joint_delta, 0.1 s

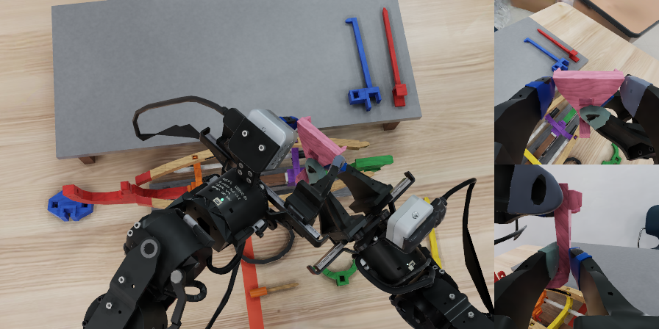R joints -2 32 -41 76 32 8 61, 287 -84 209, 81 53 25, 57 -80 -17, 9. L joints -13 -14 36 105 -31 -9 33, 299 -79 251, 52 -79 -33, -78 -60 19, 57. Camera 130 14 824, 26 -3 -97, -12 -99 0

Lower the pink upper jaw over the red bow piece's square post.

R500500500500500500500513 L503499499500502503497489
